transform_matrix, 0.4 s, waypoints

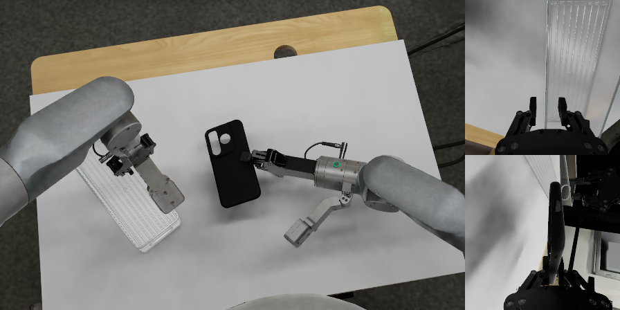R 413 -53 86, 40 86 -31, 12 29 95, 10. L 436 152 97, 0 0 -100, -50 87 0, 29. Camera 132 23 1124, 27 -4 -96, -16 -99 0
right matrix: -0.908 0.123 0.400 0.413 0.419 0.286 0.862 -0.053 -0.009 0.950 -0.311 0.086; gripper: 0.010
left matrix: -0.867 -0.497 0.000 0.436 -0.497 0.867 0.000 0.152 0.000 0.000 -1.000 0.097; gripper: 0.029

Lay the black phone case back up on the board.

right matrix: -0.932 -0.062 0.357 0.405 0.311 0.372 0.875 -0.057 -0.187 0.926 -0.327 0.041; gripper: 0.000
left matrix: -0.868 -0.497 0.001 0.436 -0.497 0.868 -0.001 0.152 -0.001 -0.002 -1.000 0.098
